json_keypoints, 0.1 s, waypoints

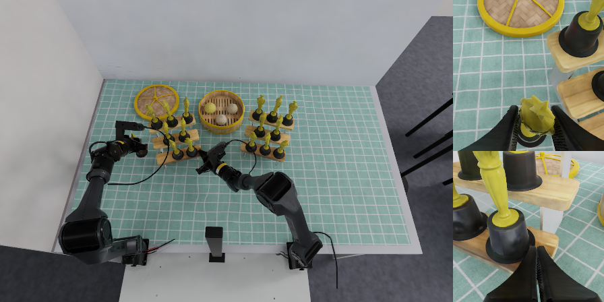R 388 81 69, 70 65 -29, 68 -74 -1, 0. L 381 332 170, 66 -5 -75, -7 -100 1, 28. Camera -89 -18 1022, 46 -1 -89, 2 -100 2
{"right": {"points": [303.5, 2.7, 103.8, 380.9, 88.1, 69.2, 394.5, 73.4, 69.0]}, "left": {"points": [301.8, 337.8, 259.5, 379.8, 308.3, 169.9, 383.0, 355.7, 169.7]}}

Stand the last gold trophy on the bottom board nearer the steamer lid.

{"right": {"points": [298.0, -1.7, 84.5, 373.0, 82.0, 41.2, 386.6, 67.3, 41.0]}, "left": {"points": [280.0, 307.5, 265.2, 356.2, 272.4, 177.0, 363.5, 312.7, 176.7]}}
